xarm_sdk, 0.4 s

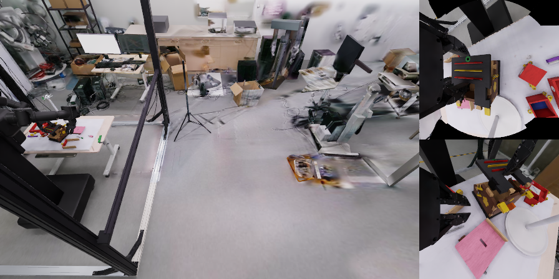R 358 -162 70, -9 54 -84, 66 -60 -46, 23. L 333 -2 144, -7 -24 -97, 96 -29 0, 81. Camera -1253 -1711 1713, 67 -1 -74, -2 -100 0
right.set_servo_cartesian([358.0, -161.7, 69.7, -151.2, -17.6, 38.4])
right.set_gripper_position(177)
left.set_servo_cartesian([332.9, -1.5, 144.3, -180.0, 14.6, 73.3])
left.set_gripper_position(638)

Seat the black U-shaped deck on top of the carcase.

right.set_servo_cartesian([356.9, -160.7, 69.4, -150.7, -18.0, 39.1])
right.set_gripper_position(184)
left.set_servo_cartesian([333.9, -8.5, 145.1, -180.0, 14.5, 72.4])
left.set_gripper_position(311)
